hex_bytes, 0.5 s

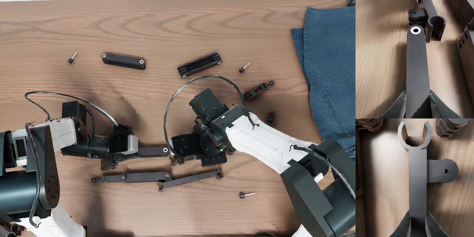R 34 881 216, -33 94 -6, -20 0 98, 11. L -127 882 222, 81 58 3, 4 -1 -100, 19. Camera 907, -2 94 34, 100 2 0

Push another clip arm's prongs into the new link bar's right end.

8447DC8378047CD81DFFF80880D80D7F48197F0E0B
